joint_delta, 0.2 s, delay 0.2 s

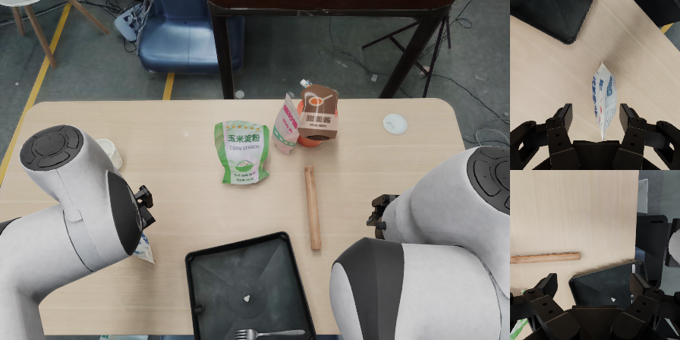R joints 1 -40 1 -153 0 113 44, 335 -245 320, 0 -1 -100, -100 -3 0, 85. L joints -119 53 116 -151 -44 112 121, 369 231 230, -4 10 -99, -70 71 10, 55. Camera 230 -49 882, 39 4 -92, 7 -100 -1

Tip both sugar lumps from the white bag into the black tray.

L504507499502520484484499
